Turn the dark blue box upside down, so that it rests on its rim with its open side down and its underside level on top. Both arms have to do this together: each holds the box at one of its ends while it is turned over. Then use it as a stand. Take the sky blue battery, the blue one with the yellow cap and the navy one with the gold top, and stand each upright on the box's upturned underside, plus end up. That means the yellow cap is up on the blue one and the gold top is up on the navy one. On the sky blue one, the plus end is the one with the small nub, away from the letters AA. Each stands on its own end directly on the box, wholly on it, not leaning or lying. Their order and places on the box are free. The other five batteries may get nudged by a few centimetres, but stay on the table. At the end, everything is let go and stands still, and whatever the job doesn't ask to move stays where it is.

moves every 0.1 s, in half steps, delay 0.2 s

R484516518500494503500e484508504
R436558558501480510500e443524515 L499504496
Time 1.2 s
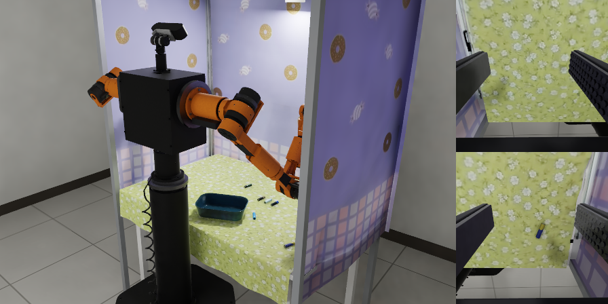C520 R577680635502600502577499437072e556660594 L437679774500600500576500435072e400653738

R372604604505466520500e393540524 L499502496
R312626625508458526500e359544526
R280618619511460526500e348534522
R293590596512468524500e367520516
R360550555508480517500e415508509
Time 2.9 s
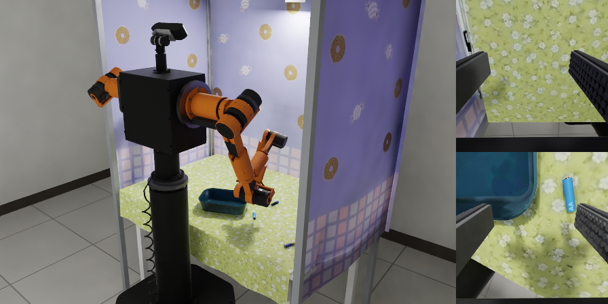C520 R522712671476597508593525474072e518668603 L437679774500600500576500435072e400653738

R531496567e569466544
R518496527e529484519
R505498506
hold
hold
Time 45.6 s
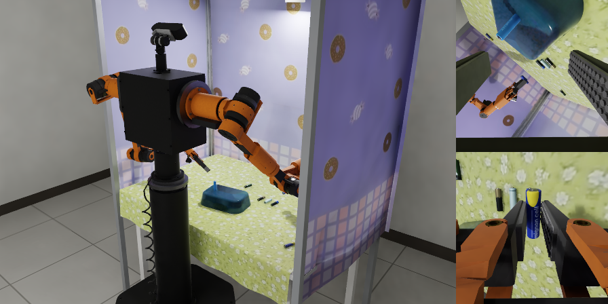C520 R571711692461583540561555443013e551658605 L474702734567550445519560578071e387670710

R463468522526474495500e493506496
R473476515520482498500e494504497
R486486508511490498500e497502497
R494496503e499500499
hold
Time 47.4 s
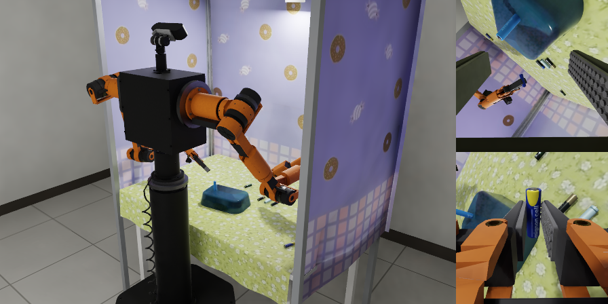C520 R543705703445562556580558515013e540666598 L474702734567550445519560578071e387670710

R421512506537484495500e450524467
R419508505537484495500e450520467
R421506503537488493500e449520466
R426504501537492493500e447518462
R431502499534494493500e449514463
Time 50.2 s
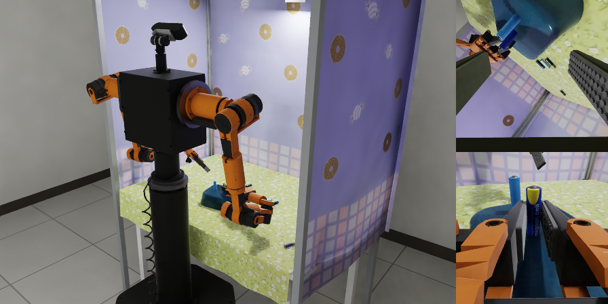C520 R495712704442517580581500558013e505676575 L474702734567550445519560578071e387670710

R500500500500500500518
hold
hold
hold
hold
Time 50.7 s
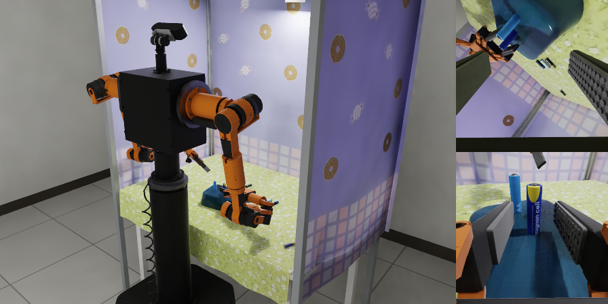C520 R495713704442517580581499558038e505676575 L474702734567550445519560578071e387670710

R506496492
R512494486
R512492486
R509494486
R510490485
R513486482
R512488483
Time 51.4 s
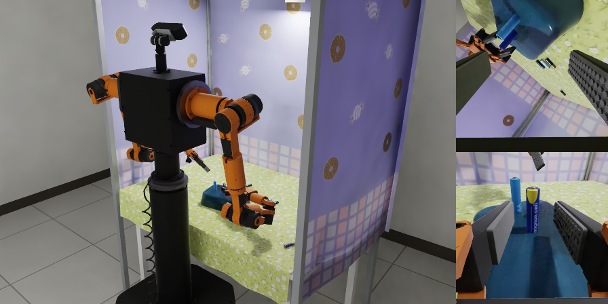C520 R497711702442517580581499558038e506676572 L474702734567550445519560578071e387670710

R509484486
R509478489
R509480489
R504490493
hold
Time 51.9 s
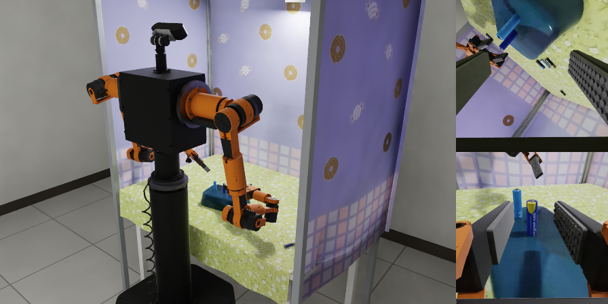C520 R500706698443516580581499558038e506676569 L474702734567550445519560578071e387670710

hold
hold
R501498499499498499500e503500503
R507492496496494498500e511500509
R516486491490490498500e521500516
R526482484483488497500e529500522
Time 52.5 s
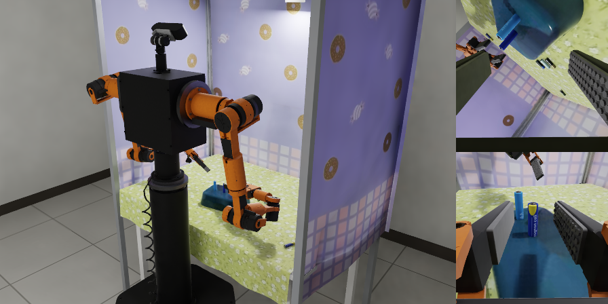C520 R500705697442517579580500559038e507676568 L474702734567550445519560578071e387670710

R537484478478488494500e535498528
R553490472469490491500e540496534
R569496462462494489500e544494535
R585498456458500487500e547492535
R593500450454508489500e547490535
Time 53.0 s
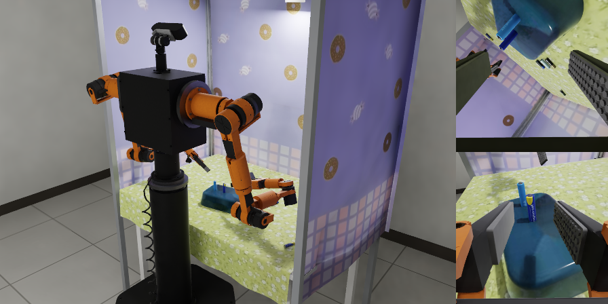C520 R510702691435536567575512566038e515675575 L474702734567550445519560578071e387670710

R601498446452516490500e544488532
R602494445454522492500e541488532
R594492448459526492500e536488527
R576490453466524493500e529490522
R558490462475520496500e522490518
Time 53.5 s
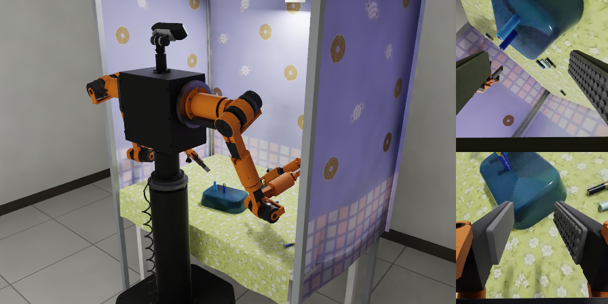C520 R535701676447567552584531546038e527673584 L474702734567550445519560578071e387670710

R535492478486514500500e514494512
R514496492494504500500e507498504
R504500499
R501500499
hold
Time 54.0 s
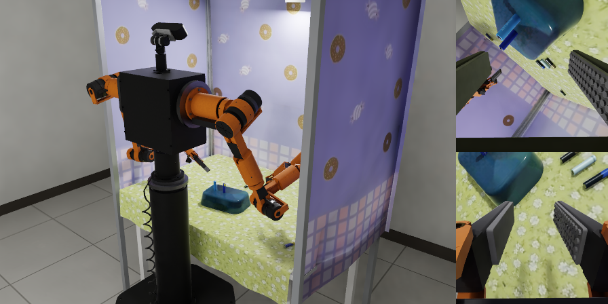C520 R546699670455576546589535530038e531671587 L474702734567550445519560578071e387670710

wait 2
R504504496497504500500e499500499
R513516485489512500500e493502498
R525532468479520498500e489502497
R533544453470530498500e485504495
R539552436463540499500e479504495
R542556419458546499500e476504495
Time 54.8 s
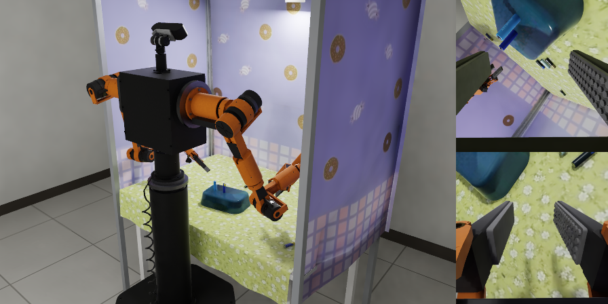C520 R549703666459581543591536519038e531671587 L474702734567550445519560578071e387670710

R544554407455550499500e478504494
R543550397455554496500e476504492
R536542389455556496500e473504492
R527534386456556497500e475504494
R522526389459554495500e476504495
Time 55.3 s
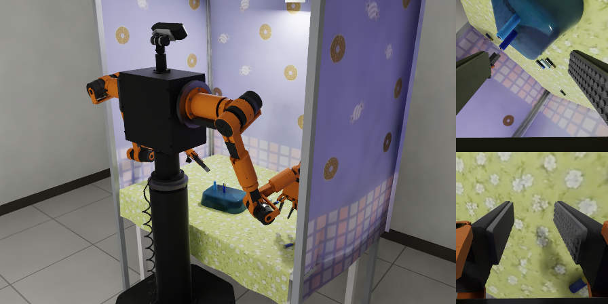C520 R562718641478596519585528456038e524672585 L474702734567550445519560578071e387670710

R514518399465548495500e478504494
R507510414470540495500e483502494
R503506434477530497500e487502495
R500502462487518498500e493500498
R499500487496506498500e497500500
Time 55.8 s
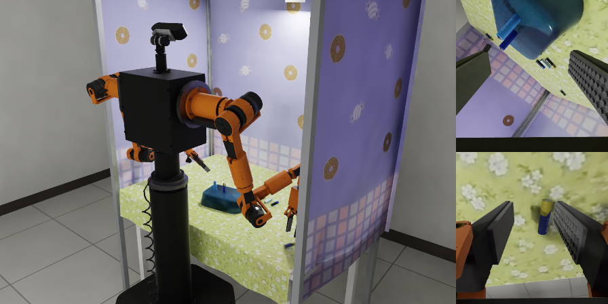C520 R567724616486599496558505419038e519673584 L474702734567550445519560578071e387670710

hold
hold
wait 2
R497512497
R494522497
R493524498
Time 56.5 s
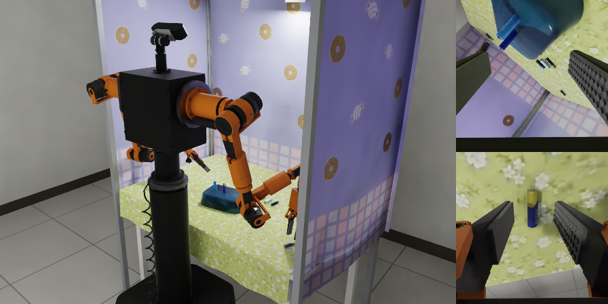C520 R567724611486599492552500415038e518673583 L474702734567550445519560578071e387670710

R494522497
R494520497
R494518497
R494516497
R496514498
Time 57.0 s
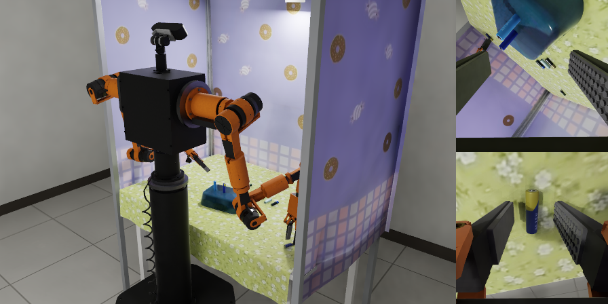C520 R566730610487599491552500415038e514674581 L474702734567550445519560578071e387670710

R496514498
R497508500
R500502500500500500473
R500500500500500500473
R500500500500500500482
